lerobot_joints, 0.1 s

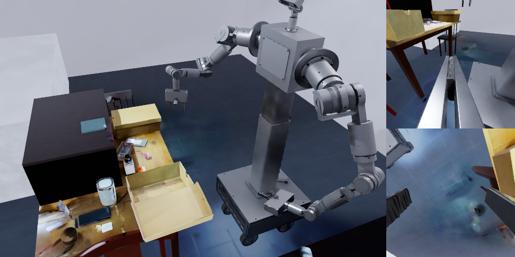R joints 107 -45 -88 -84 36 105 -51, 476 -576 172, 0 0 -100, 86 -51 0, 96. L joints 105 56 -41 -56 -4 -49 -5, 283 339 68, 36 -90 -24, -93 -37 0, 0. Torso joints 238. Base. Camera 1080 1290 1333, -30 -77 -56, -93 37 0
{"right_j1.pos": 106.9, "right_j2.pos": -45.0, "right_j3.pos": -87.7, "right_j4.pos": -83.8, "right_j5.pos": 35.7, "right_j6.pos": 105.4, "right_j7.pos": -50.6, "right_grip.pos": 100, "left_j1.pos": 105.0, "left_j2.pos": 56.2, "left_j3.pos": -40.9, "left_j4.pos": -55.6, "left_j5.pos": -3.7, "left_j6.pos": -48.8, "left_j7.pos": -5.2, "left_grip.pos": 0, "t1.pos": 238.0, "forward.pos": 0.0, "left.pos": 0.0, "turn_left.pos": 0.0}

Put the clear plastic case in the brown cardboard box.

{"right_j1.pos": 106.9, "right_j2.pos": -45.0, "right_j3.pos": -87.7, "right_j4.pos": -83.8, "right_j5.pos": 35.7, "right_j6.pos": 105.4, "right_j7.pos": -50.6, "right_grip.pos": 100, "left_j1.pos": 105.0, "left_j2.pos": 56.2, "left_j3.pos": -40.9, "left_j4.pos": -55.6, "left_j5.pos": -3.7, "left_j6.pos": -48.8, "left_j7.pos": -5.2, "left_grip.pos": 0, "t1.pos": 238.0, "forward.pos": 9.2, "left.pos": 4.5, "turn_left.pos": 0.0}
